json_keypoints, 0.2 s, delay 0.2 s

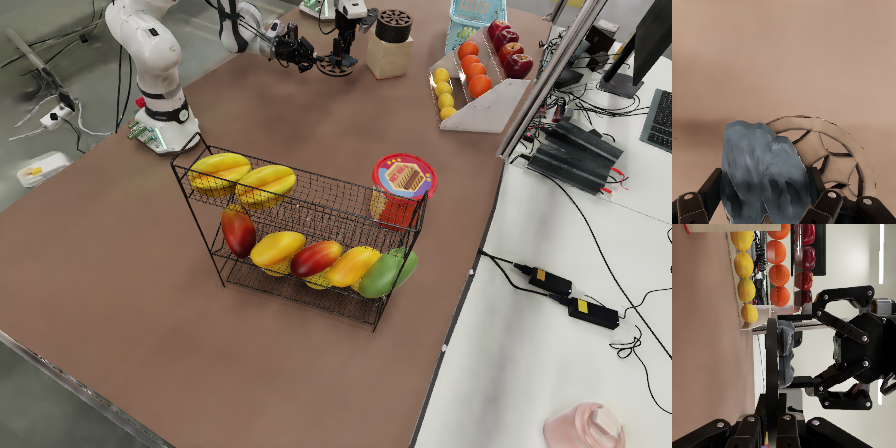R 267 -57 143, 100 7 1, 0 0 100, 10. L 336 -14 153, 1 -2 -100, 8 -100 2, 75. Camera 855 -1143 871, -23 54 -81, 88 47 6
{"right": {"points": [146.9, -64.5, 142.3, 266.7, -56.5, 127.7, 266.6, -56.6, 158.2]}, "left": {"points": [334.7, -12.4, 272.6, 339.7, -61.6, 153.4, 332.0, 32.8, 151.8]}}

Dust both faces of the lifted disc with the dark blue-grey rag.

{"right": {"points": [145.8, -64.6, 141.2, 265.5, -56.5, 131.2, 265.5, -56.6, 151.3]}, "left": {"points": [342.0, -106.6, 259.3, 343.8, -134.3, 139.3, 340.3, -79.4, 139.2]}}
